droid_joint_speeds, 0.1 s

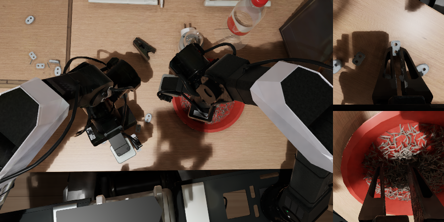R joints 33 113 -54 25 -2 -35, 244 -176 24, -2 2 -100, 92 -39 -2, 28. L joints -49 135 -86 44 -21 111, 179 16 19, -47 -19 -87, -37 93 0, 8. Camera 149 -19 850, 10 -9 -99, -14 -99 8

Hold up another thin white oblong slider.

[0.02, 0.08, -0.13, 0.06, -0.04, 0.36, 0.69, 0.00, 0.00, 0.00, 0.00, 0.00, 0.00, 0.97]
